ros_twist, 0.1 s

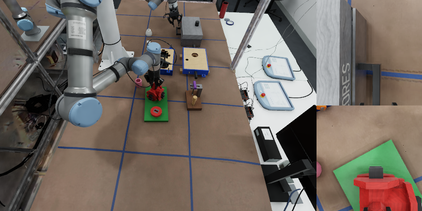R 354 -380 125, 1 0 -100, 92 -40 1, 29. L 503 420 116, 24 0 -97, -97 -2 -24, 42. Camera 421 -1147 986, -3 58 -82, 100 6 1

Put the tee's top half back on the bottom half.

right_twist: {linear: {x: 0.000, y: 0.005, z: -0.010}, angular: {x: 0.00, y: 0.00, z: 0.00}}
right_gripper: {position: 0.000}
left_twist: {linear: {x: 0.000, y: 0.000, z: 0.000}, angular: {x: 0.00, y: 0.00, z: 0.00}}
left_gripper: {position: 0.042}
